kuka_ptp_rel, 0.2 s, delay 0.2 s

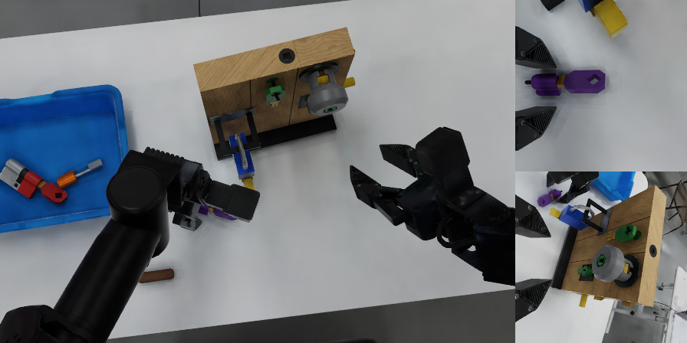R joints -32 -69 57 -127 -81 28 -28, 423 -148 279, 58 38 -72, 47 -88 -8, 49. L joints -37 13 -53 -47 -47 0 -64, 436 123 15, -4 -7 -100, -91 42 0, 46. Camera 233 38 1178, 22 -2 -98, -11 -99 0

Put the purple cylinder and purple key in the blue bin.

R: GRIP(50.2)
L: PTP_REL {A1 -0.08, A2 -0.07, A3 0.02, A4 0.05, A5 0.05, A6 0.16, A7 -0.24}
L: GRIP(1.1)
